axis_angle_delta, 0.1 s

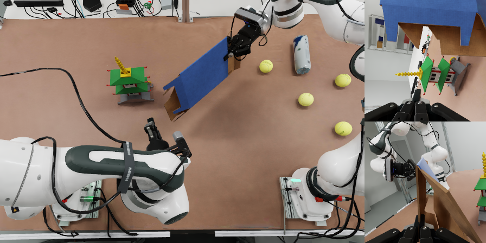R 473 -147 303, -69 71 -16, 72 64 -28, 4. L 194 143 314, 90 28 -33, -27 -24 -93, 0. Camera -81 21 1039, 35 1 -94, 0 -100 -1

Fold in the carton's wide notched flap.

right position: 0.9 0.3 -3.4; rotation: 0.37 -0.69 0.62 13.6; gripper: 0.0
left position: 0.0 0.0 0.0; rotation: -0.77 -0.16 0.62 0.1
